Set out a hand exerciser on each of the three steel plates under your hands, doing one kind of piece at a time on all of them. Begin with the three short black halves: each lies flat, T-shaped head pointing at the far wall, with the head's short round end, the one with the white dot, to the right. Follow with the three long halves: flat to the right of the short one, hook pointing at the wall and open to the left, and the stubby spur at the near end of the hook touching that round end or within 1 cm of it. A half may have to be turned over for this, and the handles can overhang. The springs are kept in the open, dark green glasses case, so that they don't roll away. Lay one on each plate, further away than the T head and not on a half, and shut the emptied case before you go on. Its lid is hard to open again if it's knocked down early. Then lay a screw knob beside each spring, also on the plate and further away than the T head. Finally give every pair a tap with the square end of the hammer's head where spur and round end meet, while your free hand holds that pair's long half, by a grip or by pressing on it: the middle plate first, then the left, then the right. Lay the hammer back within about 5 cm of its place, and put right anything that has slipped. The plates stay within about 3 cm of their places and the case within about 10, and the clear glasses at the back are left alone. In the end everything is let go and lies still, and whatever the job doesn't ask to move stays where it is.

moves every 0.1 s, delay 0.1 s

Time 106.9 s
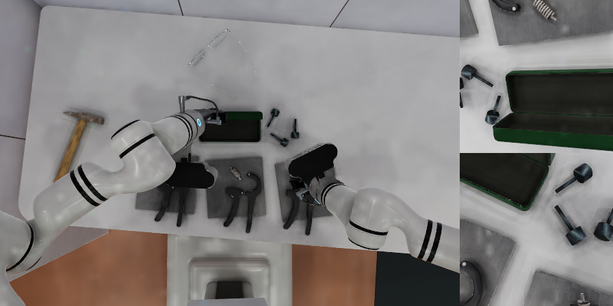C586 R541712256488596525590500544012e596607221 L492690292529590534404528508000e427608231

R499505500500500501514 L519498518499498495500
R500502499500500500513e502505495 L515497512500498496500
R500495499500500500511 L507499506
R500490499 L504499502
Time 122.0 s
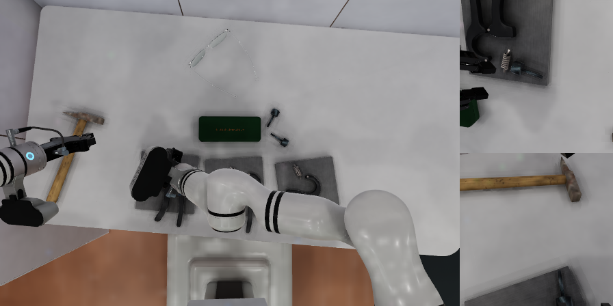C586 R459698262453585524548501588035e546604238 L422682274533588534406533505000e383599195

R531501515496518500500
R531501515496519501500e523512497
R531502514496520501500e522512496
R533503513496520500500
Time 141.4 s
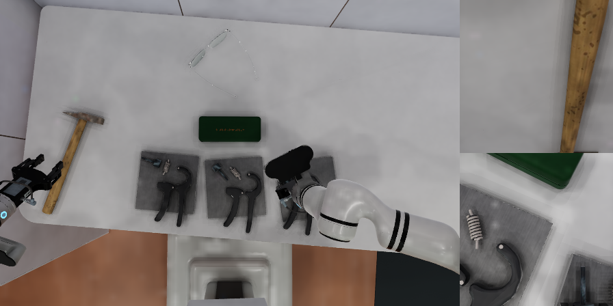C586 R535711248494599512589500545030e588609226 L392698261522577560406501534042e387611164

R501468500
R502470501
R503477500
R502488500
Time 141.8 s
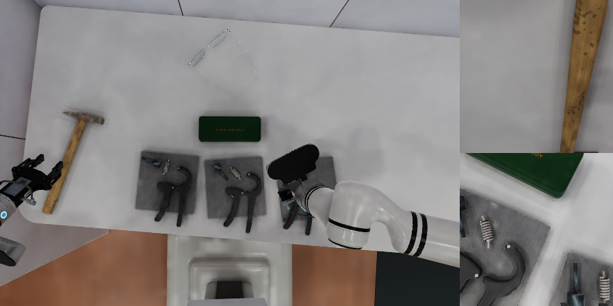C586 R535700248494599512589500545030e590605228 L392698261522577560406501534042e387611164

R500496501
hold
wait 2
L500504501
L501509502
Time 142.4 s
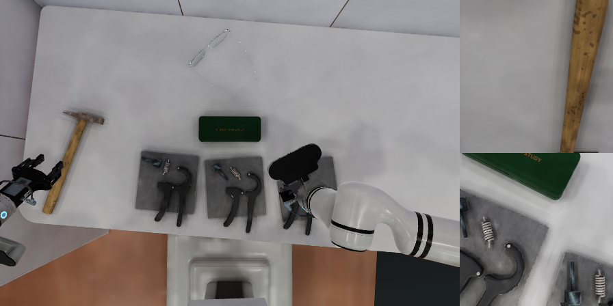C586 R535699248494599512589500545030e590603228 L392698261522577560406500534042e388612165

L502517505
L504522507500499501500
L505524507
L505524506
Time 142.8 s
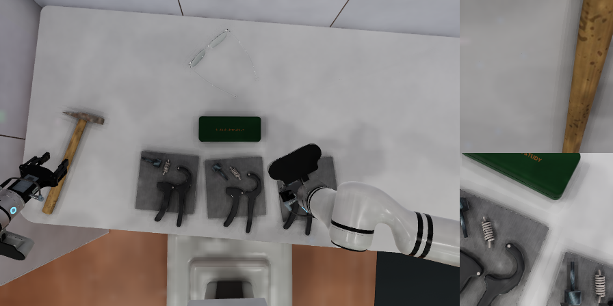C586 R535699248494599512589500545030e590603228 L393705263521577560406500533042e390616167

L502522504
L502518504
L501513502
L502509501
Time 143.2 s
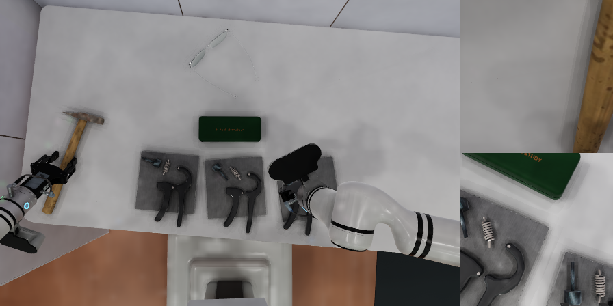C586 R535699248494599512589500545030e590603228 L393713264520577560406499533042e394621171

L501505501501499499485
L501502500500499499485
L500501500500500500463
L499501500500501501471
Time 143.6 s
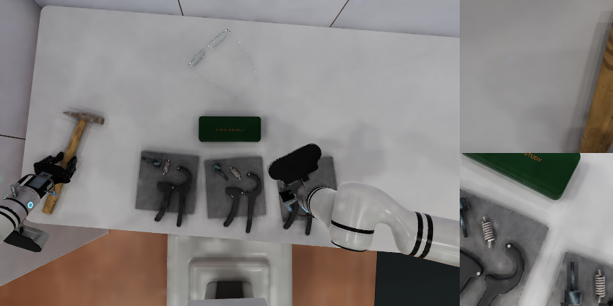C586 R535699248494599512589500545030e590603228 L393715264520577561405500532023e395622172

L500501500500500500478
L500501500500500500478
L500501500500500500478
L500495500
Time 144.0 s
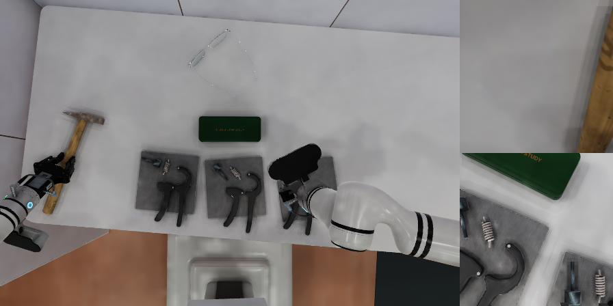C586 R535699248494599512589500545030e590603228 L393715264521576561405500532023e395622172

L500490500
L499479497
L496470495
L495473493
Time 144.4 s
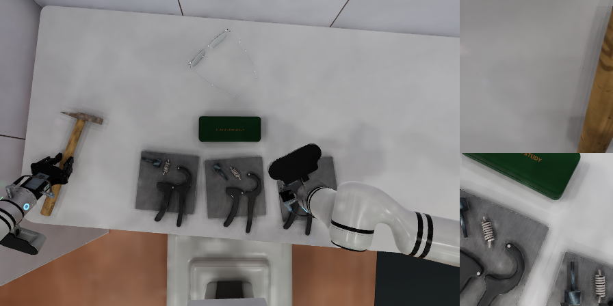C586 R535699248494599512589500545030e590603228 L394708263521576561405501532023e392619169

L495480493
L497490496
L498496499
hold
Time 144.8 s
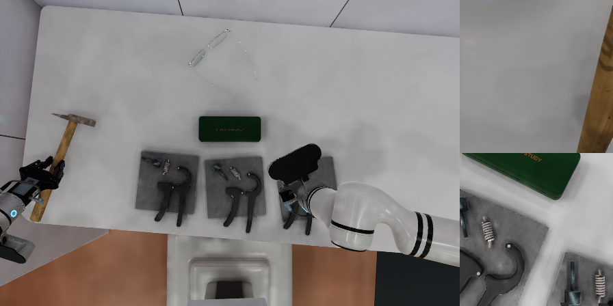C586 R535699248494599512589500545030e590603228 L393703261521577561405500532023e390614165

hold
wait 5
R496502496499500500469 L505499500502503502490
R491504493499499499469 L511498499504505503490
R482508487498498499480 L521497498508508506490
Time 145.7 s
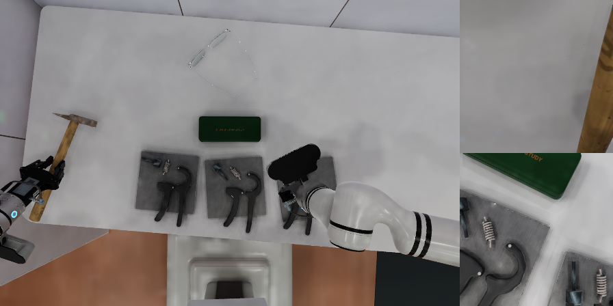C586 R533700247495599511589500545001e588605229 L395702261521575562407497536023e391615162

R476510483497498498500 L527496497511510508490
R473511481496497498500 L531497496512511508490
R472510481496496498500 L530497496513511508490
R473510480496497498500 L531495497513510507490
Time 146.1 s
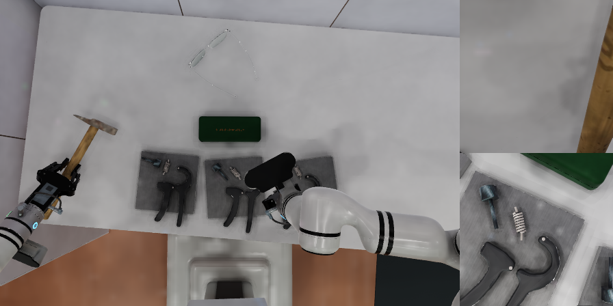C586 R524704241497600507588499548000e578609232 L406701259524567571417476550023e399620155

R473511478496497498500 L533495497512510507490
R474511479496497499500 L534495497512511507490
R475511481496497499500 L533495496512511507490
R484510488498498499500 L533496496512511506490
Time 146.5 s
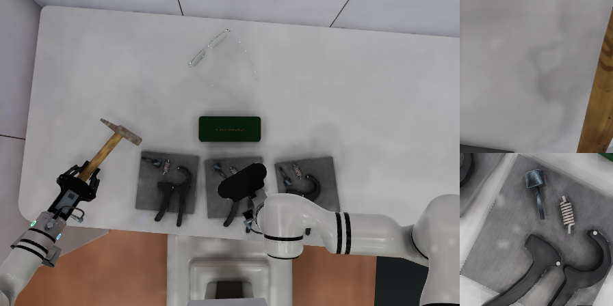C586 R514708233499600501587500550000e567613233 L419698258529556577431457557023e411627149

R491509492 L533496496512511506490
R496508497 L533495497512511506490
R497506499 L534495497512512507490
R499504500 L534495496512512507490
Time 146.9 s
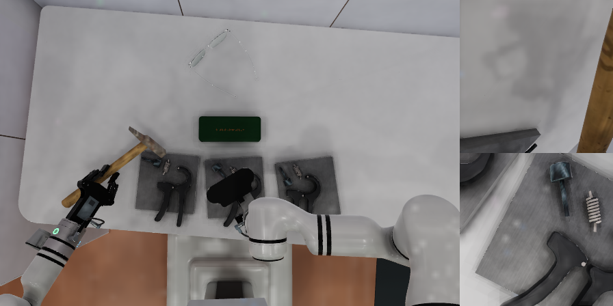C586 R511711232500600501586500551000e563615232 L430697256536547580446440559023e421631148

R500503500 L534494496512512507490
R500502500 L534494496512512507490
L534494497513512507490
L535494497513512506490e502503505
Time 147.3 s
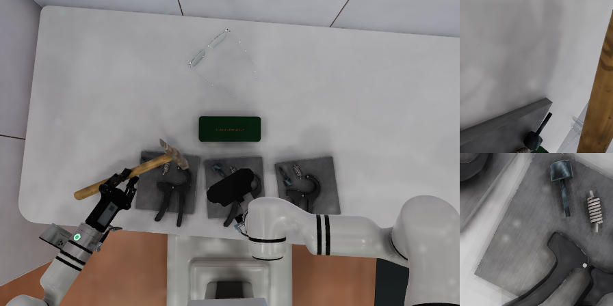C586 R511711232500600501586500551000e563616232 L442696253545538581465424555023e427633149

L535493497512512506490e498502505
L536493496512513507490
L535494496512513507490
L537492497513513507490
